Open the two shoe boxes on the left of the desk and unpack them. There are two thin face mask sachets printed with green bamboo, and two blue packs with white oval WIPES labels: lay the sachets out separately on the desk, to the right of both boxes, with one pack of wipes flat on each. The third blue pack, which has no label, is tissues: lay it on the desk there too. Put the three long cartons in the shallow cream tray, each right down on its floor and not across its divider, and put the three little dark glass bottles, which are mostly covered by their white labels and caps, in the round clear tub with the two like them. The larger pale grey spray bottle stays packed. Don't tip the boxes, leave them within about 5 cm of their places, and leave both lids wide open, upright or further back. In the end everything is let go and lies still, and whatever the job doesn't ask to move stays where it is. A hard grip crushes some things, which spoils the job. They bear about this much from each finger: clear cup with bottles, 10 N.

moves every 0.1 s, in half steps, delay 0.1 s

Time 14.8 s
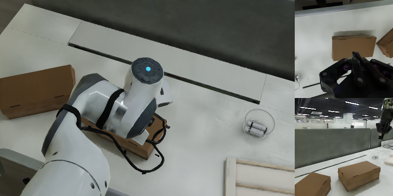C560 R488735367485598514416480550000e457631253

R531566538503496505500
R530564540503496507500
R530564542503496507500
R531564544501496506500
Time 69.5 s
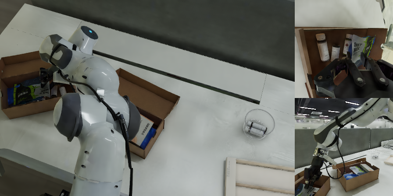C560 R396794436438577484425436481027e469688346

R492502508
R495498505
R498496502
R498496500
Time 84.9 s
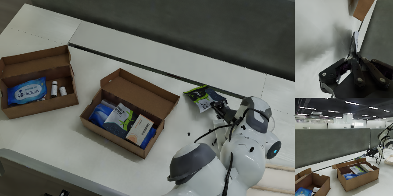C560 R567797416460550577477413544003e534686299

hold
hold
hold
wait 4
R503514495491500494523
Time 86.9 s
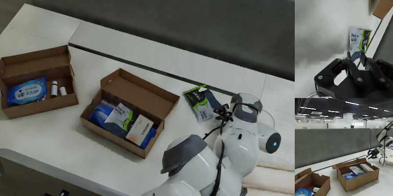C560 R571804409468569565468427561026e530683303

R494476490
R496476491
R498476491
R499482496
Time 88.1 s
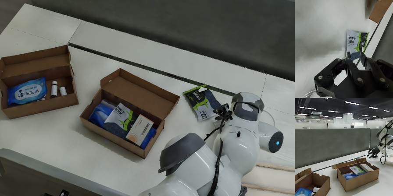C560 R570801407466569564468427561026e529679303

R505500505
R505500505
R505500503
R505500503
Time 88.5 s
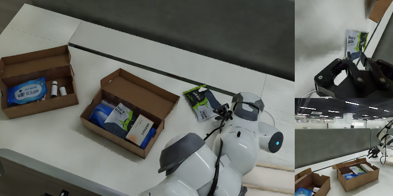C560 R570801407466569564468427561026e529679303

R503502503
R503502503
R503502503
R503502503
R502502502
hold
R500504502
R493480503500494500527
R487458503500490498527
R472442506500484498524
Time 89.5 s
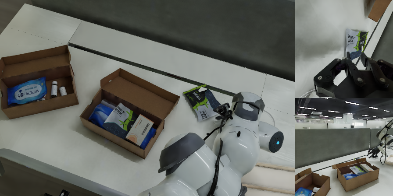C560 R571800408466568565468427560037e529679303

R456430504498478498515
R440430501497474497506
R427438496495474497500
R418446490492476498500
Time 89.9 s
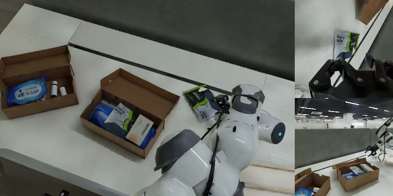C560 R566791413461567563462426555053e526675304

R413452487492476498500
R411456486492476498500
R409458484492476498500
R409462484490478498500
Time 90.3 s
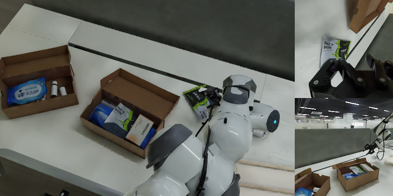C560 R555785416456567559456426551053e522670305

R407466483491478496500
R407470483491478496500
R405474483491476496500
R407478483493476496500
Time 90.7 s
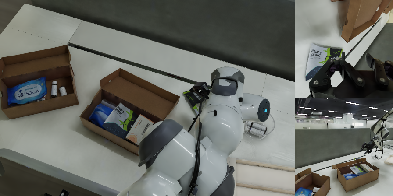C560 R544781418451569554450427547053e518666307

R407482483493476496500
R409486484493476496500
R409488484493476496500
R409490484493476496500
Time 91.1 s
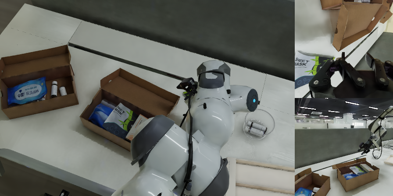C560 R531779421447569549445428543053e515664308

R411492484493476494500
R411492484493476494500
R413492485493476494500
R415494485493476494500
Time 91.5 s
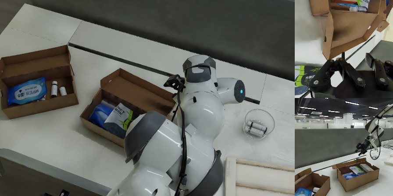C560 R519779423443570543441429538053e512663311

R415494485493476494500
R416494483493476494500
R416492483493476494500
R417492485493476494500
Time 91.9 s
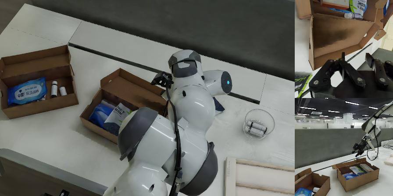C560 R507779426440571537437429532053e509662314

R419492486493478494500
R419492486493478494500
R419492486493478494500
R419494486493478494500
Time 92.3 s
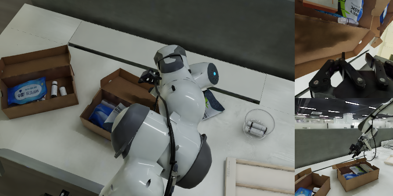C560 R494779428437571531433430525053e506662317

R421494486493478494500e466484513
R423494489493478494500e466486513
R425494489492478492500
R428494492494478492500
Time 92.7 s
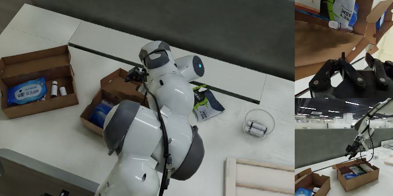C560 R481779430435572525430431518053e502662320

R431492495494478492500
R433492497494480492500
R434494500493480494500
R434496502493480494500
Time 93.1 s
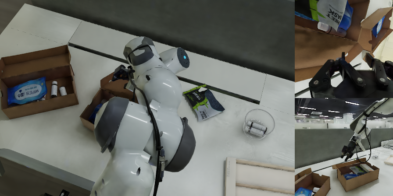C560 R469779431435573518427432512053e497662323

R434498504493478494500
R433500505493478494500
R431504507493480494500
R432506509493480494500
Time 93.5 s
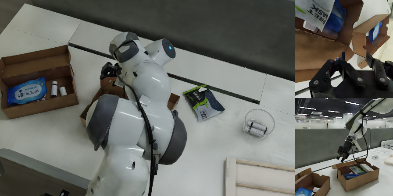C560 R458778433435575511425434505053e493663326

R432506511493480496500
R434506512495480497500
R433506514495480497500
R436506512495480495500
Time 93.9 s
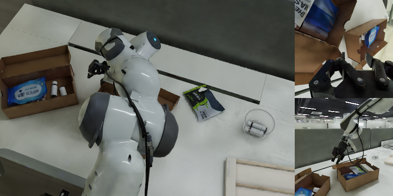C560 R445778435434575505425434498053e489666330

R433504514495480495500
R433504514495480495500
R433504516495480495500
R435504516495480495500
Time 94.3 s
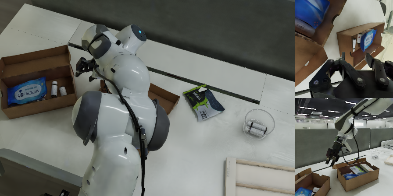C560 R433778437435576498424435491053e484670334

R437506517495480495500
R439506517495480495500
R438508519494482492500
R438508519494482492500
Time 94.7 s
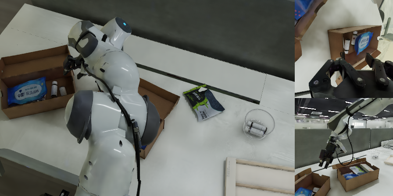C560 R421778439436576491425436484053e479674339

R438508521495482493500
R444508520495482493500
R454508521495484493500
R467508519495486493500
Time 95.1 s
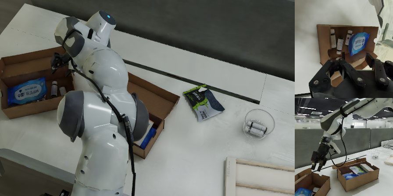C560 R410778441438577485426436478053e473680342

R486508515497492493500
R493508513497494493500
R498508510497494493500
R496506507495494493500
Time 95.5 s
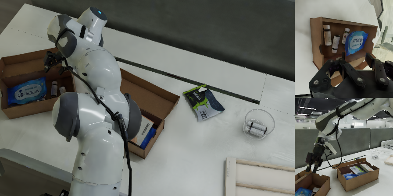C560 R405778443439577483427436474053e469685345

R496506507495494493500
R496506507495496493500
R496506507497496493500
R499506506497496493500
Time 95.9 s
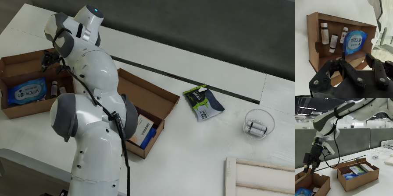C560 R402778444439577481428436473053e467688346

R503506505497496493500
R509506504496498491500
R514506503496498491500
R516506502497500493500
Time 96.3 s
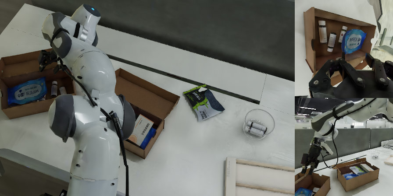C560 R400778444440577480428436472053e466690346

R518504502497500493500
R518504500497500493500
R515502499497500493500
R510502500
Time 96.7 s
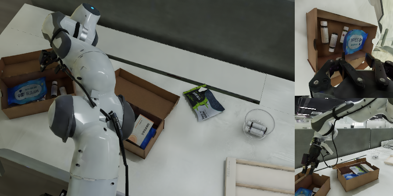C560 R401779445442578479427438472053e465691346

R504500499
hold
hold
hold
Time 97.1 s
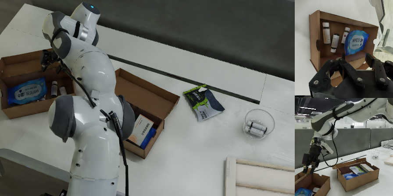C560 R402779445442579479426439472053e465691347

R489520495499500504500
R481538492
R472556490499498506500
R465564492500498508500
R460566497502500509500
